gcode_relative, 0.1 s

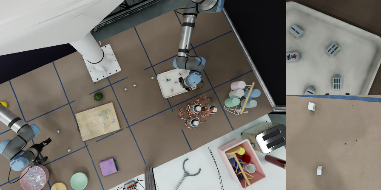R 425 -621 146, -26 -2 -97, 7 -100 0, 88. L 476 547 61, 0 -1 -100, 97 26 0, 28. Camera 521 155 1396, -8 4 -100, 42 91 0

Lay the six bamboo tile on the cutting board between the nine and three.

G4 P0
